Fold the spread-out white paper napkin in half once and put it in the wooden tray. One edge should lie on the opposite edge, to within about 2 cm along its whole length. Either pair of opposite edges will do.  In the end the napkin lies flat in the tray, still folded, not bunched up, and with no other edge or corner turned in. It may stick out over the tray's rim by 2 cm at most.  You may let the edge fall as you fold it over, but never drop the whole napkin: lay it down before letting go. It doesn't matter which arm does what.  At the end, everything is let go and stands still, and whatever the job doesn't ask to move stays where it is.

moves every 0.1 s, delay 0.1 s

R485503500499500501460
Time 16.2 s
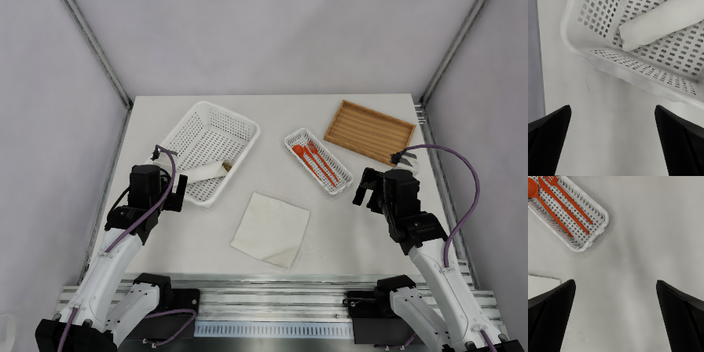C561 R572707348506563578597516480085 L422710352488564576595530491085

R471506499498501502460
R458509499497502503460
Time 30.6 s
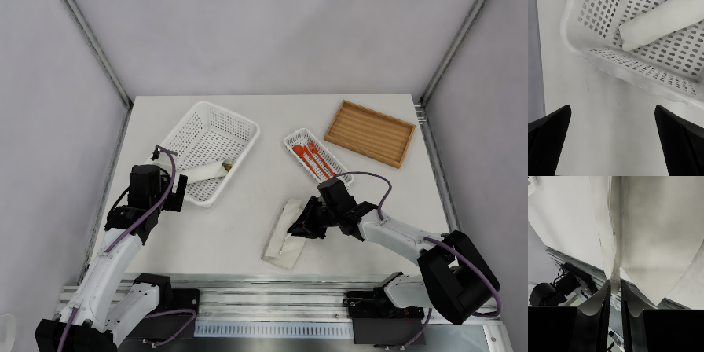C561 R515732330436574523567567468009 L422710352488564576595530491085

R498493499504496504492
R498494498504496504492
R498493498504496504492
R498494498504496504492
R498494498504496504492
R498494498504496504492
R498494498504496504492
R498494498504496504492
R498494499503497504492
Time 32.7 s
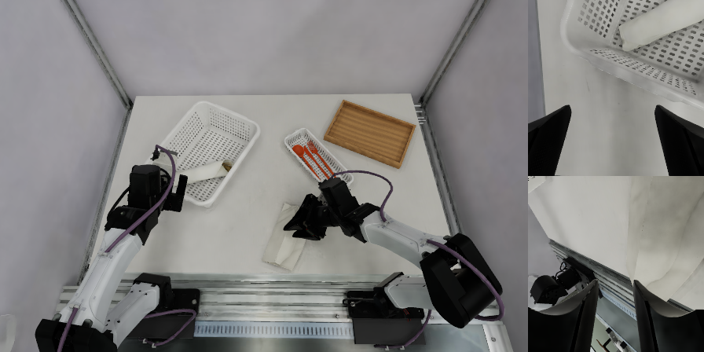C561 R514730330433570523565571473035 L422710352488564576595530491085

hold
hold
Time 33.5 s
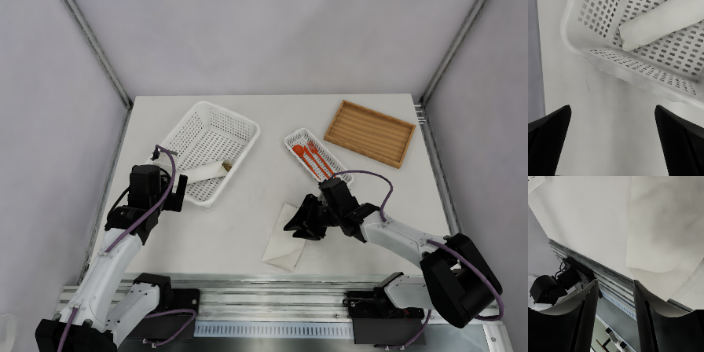C561 R514730330433570523565571473035 L422710352488564576595530491085

R505505498496501492500
R505506498496501489500
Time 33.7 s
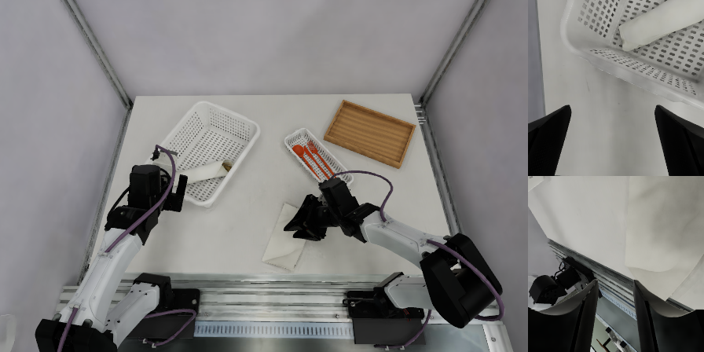C561 R515731329433571522566570472035 L422710352488564576595530491085

R506506501496501487500
R506507503496501485500
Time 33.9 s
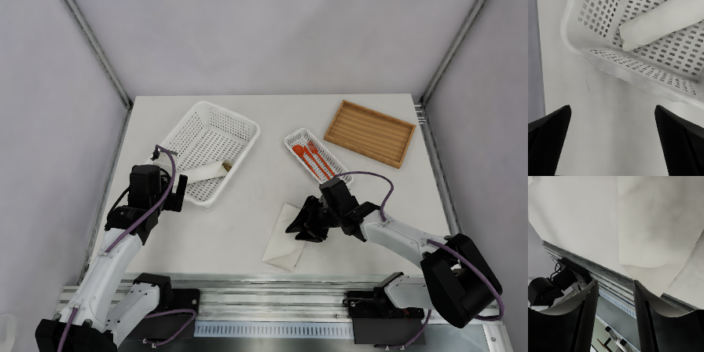C561 R516732329437575520569566470035 L422710352488564576595530491085

R506509500496500485500
R507510498495500484500
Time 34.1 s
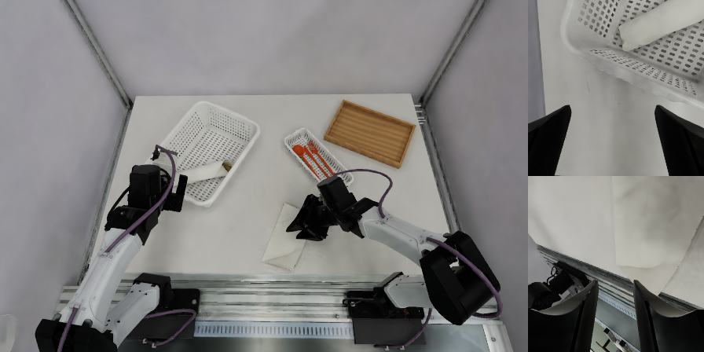C561 R516732329441578519572562469035 L422710352488564576595530491085

R508510498495500484500
R507510499495500484500
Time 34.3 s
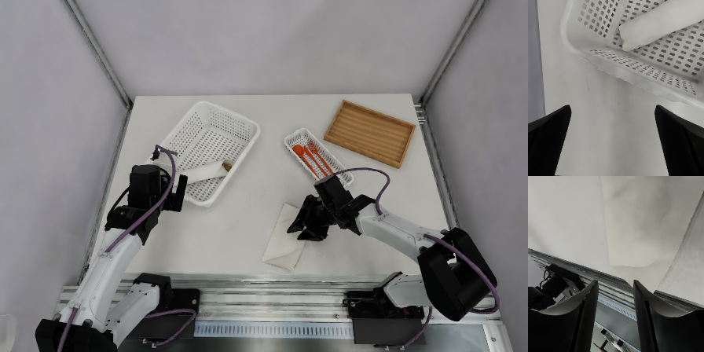C561 R517733329446582517576557467035 L422710352488564576595530491085

R508510499495500484500
R509510498495500483500
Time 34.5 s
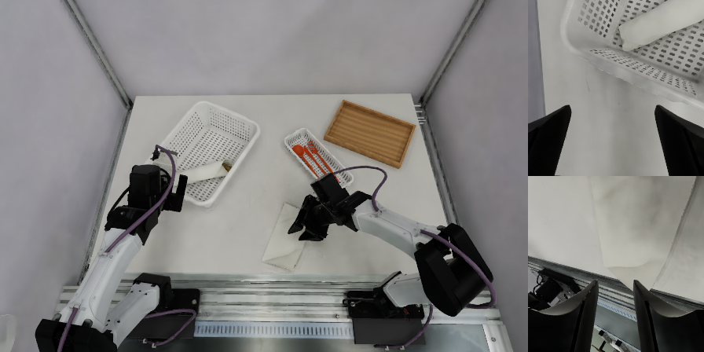C561 R518734328451586515579551466035 L422710352488564576595530491085

R509509497495500484500
R509509497495500484500
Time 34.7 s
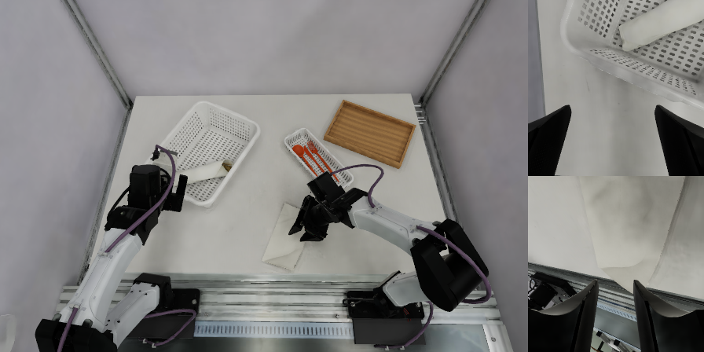C561 R519735328456589512582545465035 L422710352488564576595530491085

R509510497495501483500
R509510498496501484500
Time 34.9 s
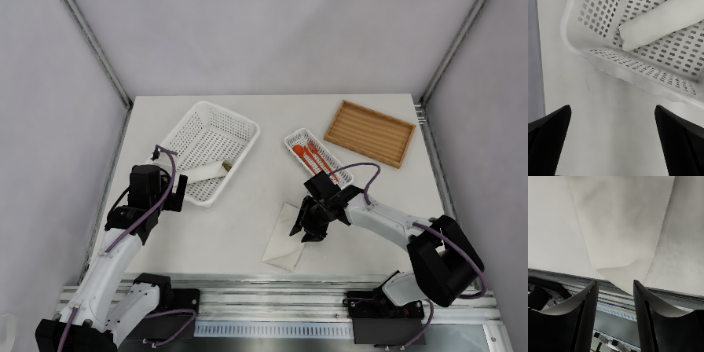C561 R520736327462592510585539464035 L422710352488564576595530491085

R509509498495501483500
R510509497495501483500
